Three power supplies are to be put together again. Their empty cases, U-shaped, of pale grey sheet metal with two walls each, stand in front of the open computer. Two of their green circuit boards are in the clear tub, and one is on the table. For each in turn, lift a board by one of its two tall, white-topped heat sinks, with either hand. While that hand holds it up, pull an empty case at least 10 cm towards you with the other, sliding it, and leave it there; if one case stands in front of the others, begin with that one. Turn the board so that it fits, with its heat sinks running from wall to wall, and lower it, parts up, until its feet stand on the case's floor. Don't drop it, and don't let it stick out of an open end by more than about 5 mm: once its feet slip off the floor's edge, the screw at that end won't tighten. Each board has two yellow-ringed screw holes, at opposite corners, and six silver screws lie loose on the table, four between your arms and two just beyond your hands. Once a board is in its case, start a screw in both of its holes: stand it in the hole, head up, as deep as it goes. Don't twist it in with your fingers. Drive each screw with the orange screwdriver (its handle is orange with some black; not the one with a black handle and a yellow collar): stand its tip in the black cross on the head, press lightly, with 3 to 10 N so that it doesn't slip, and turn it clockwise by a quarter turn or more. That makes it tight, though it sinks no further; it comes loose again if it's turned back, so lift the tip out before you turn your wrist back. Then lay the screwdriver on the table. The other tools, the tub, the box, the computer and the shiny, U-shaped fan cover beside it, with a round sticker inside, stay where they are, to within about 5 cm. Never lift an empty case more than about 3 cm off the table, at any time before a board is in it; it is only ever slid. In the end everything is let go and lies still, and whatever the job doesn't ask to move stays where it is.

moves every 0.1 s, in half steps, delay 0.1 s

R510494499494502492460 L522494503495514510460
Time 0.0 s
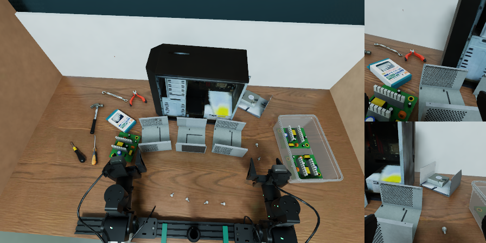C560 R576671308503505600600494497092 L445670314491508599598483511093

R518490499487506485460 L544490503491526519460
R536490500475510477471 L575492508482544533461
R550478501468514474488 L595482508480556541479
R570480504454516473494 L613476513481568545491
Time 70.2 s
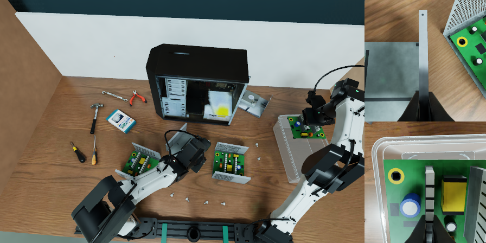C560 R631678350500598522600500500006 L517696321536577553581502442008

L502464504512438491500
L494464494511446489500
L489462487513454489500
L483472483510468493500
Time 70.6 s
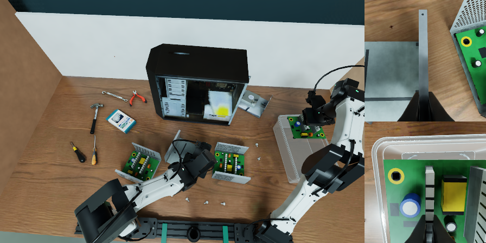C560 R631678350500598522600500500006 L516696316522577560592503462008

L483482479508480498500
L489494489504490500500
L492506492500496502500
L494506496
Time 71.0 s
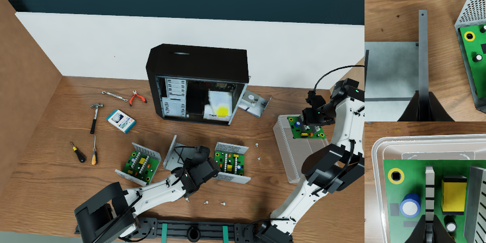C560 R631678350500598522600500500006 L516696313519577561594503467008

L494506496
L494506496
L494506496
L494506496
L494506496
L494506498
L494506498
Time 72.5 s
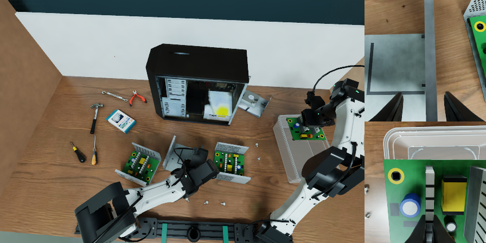C560 R624673345500597522600499503006 L512698311514579559595507468036

R363464454504476500500 L510370527511502479500
R351480449500470502500 L451406517505498484500
R349488453500468502500 L404442510499494490500
R347496457502464502500 L376462501499490490500
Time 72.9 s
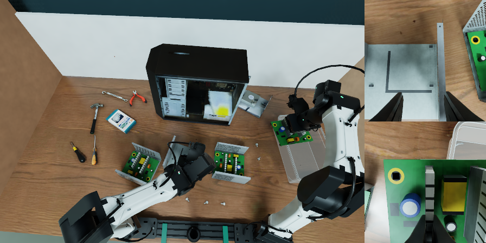C560 R600667337497597524598498521006 L504686313516578561596503472036

R347500461500460500500 L370474498499490490500
R346504463500458502500 L372474500503486488500
R346508467498456502500 L374474497505484488500
R348510469498454502500 L376480499507478490500
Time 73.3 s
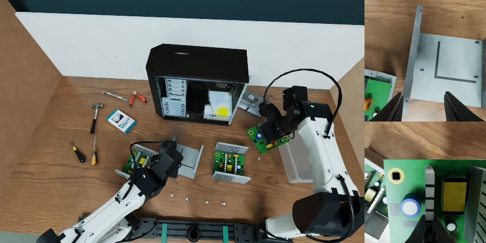C560 R574667330491597523589497546006 L479683313510578562599499486036

R348512471498454500500 L378484503508472492500
R344510479500454500500 L390488505508470494500
R341510487498454502500 L400490506508468494500
R345508481496454500500 L422488505508474494500
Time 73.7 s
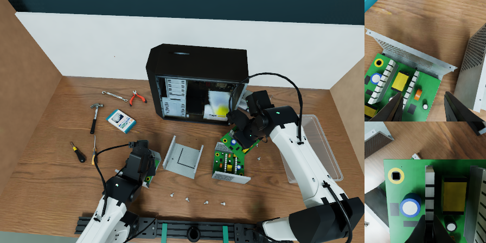C560 R547667325485597520571497571006 L457683313497575566599496509036

R344508479494456498500 L436488506508478494500
R342506477494456498500 L458486506508486496500
R342504477496458498500 L474484508508492496500
R358516476494464498500 L490482509508498498500
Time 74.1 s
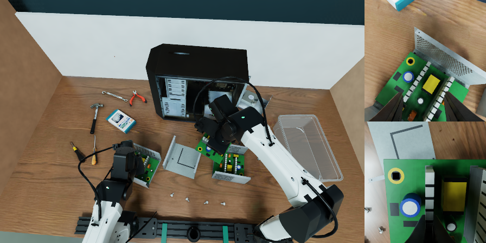C560 R522667320481597514548497588006 L447684313489575565597495523036

R372530474492470494500 L498482508508502498500
R399542484492480494500 L502482508508502498500
R416548499496486498500 L502482508508502498500
R446544507498494500500 L502482508508502498500
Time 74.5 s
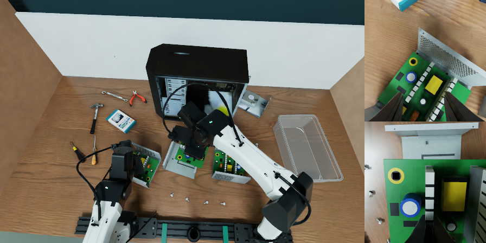C560 R505672316481598508533498594006 L447684313489575565597494523036

R464540506 L500482508508502498500
R480532499 L500484506508502498500
R486532495492500494500 L502488506
R490530493492500492500 L502492504
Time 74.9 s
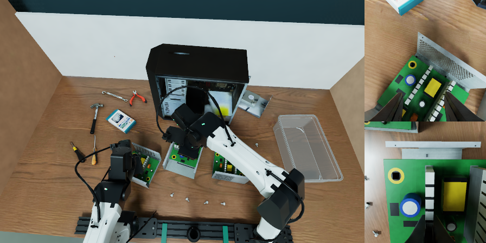C560 R501673317478597511532497595006 L447682314490573567597493523036

R490530495492500494500 L500494502
R490528497492500494500 L500496502
R490528497492502494500 L500496502
R490522497494502496500 L500496502
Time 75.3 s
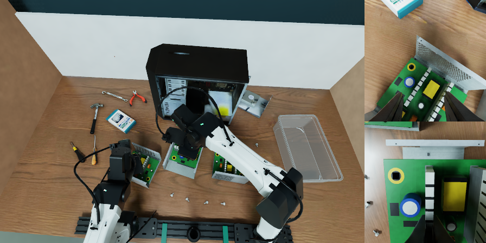C560 R501676317480598508532498595006 L447681314490573568597492522036

R492508498 L500496502
R496496500 L500496502
R498494502 L500496502
R498494502
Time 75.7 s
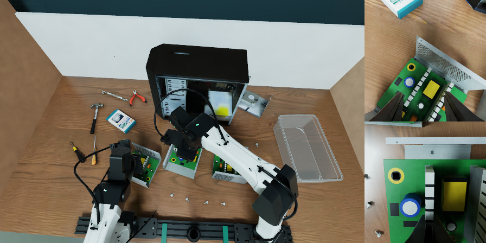C560 R500677316482598507533500595006 L447681314490572568597492522036

R496494502
R498494502
R498494502
R498496502
R498496500
hold
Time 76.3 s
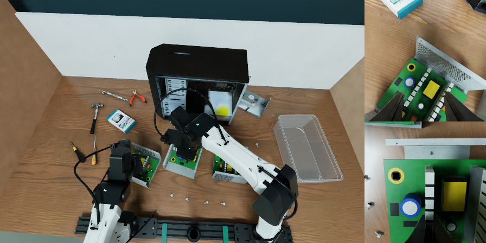C560 R500677317481598507533499595006 L447681314490572568597492522036

hold
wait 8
R494508498
R488518499498500502500
R484530499
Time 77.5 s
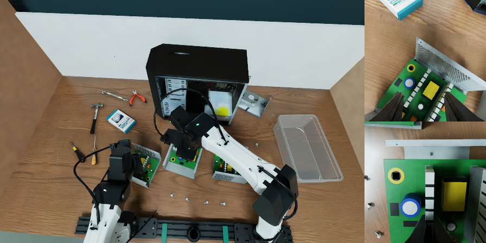C560 R499677317480598508533499595006 L447681314490572569597492522036

R488542493
R495556490492500494500
R505566488489500491500
R509570489489500491500
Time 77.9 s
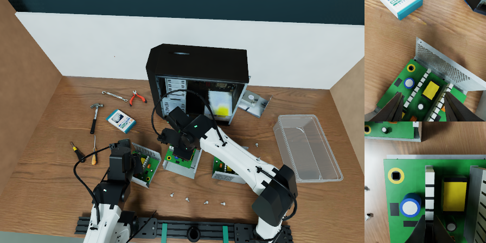C560 R496679318477597510532498595006 L447681314490572569597492522036

R511572489491500490500
R511574487491500490500
R511574487491500490500
R511580489491500490500
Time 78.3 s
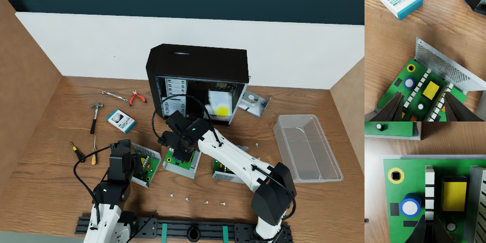C560 R496685318477597510533498595006 L447681314490572569597492522036

R511586489491500490500
R519596485491500488500
R531602478489500481500
R541600476487500477500
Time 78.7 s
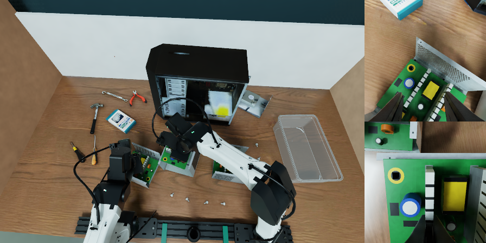C560 R494691318474596509533500595006 L447681314490572569597492522036

R525574486493500484500
R516546493497500490500
R517536491497500490500
R519534489495500488500
